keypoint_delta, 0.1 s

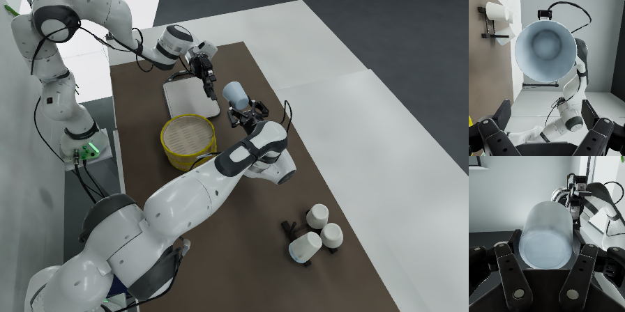R 20 706 708, -40 0 92, -92 0 -40, 65. L -71 701 756, 39 0 -92, 2 -100 1, 88. Camera 1003, 0 83 56, 100 0 0

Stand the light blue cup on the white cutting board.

R500499499464500484536500514 L504504500505497501507506503
